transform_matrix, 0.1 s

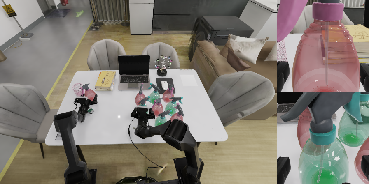R 386 -58 94, 93 -12 -35, -13 -99 0, 89. L 569 363 56, 99 -11 -5, -11 -99 -3, 89. Camera -115 0 864, 66 -3 -75, -5 -100 0
right matrix: 0.351 -0.126 0.928 0.386 -0.047 -0.992 -0.117 -0.058 0.935 -0.002 -0.354 0.094; gripper: 0.089
left matrix: 0.047 -0.112 0.993 0.569 -0.033 -0.993 -0.110 0.363 0.998 -0.027 -0.050 0.056; gripper: 0.089

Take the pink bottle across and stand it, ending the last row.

right matrix: 0.339 -0.122 0.933 0.356 -0.043 -0.993 -0.114 -0.054 0.940 -0.002 -0.342 0.113; gripper: 0.090
left matrix: 0.065 -0.103 0.993 0.570 -0.015 -0.995 -0.102 0.362 0.998 -0.008 -0.066 0.050; gripper: 0.090
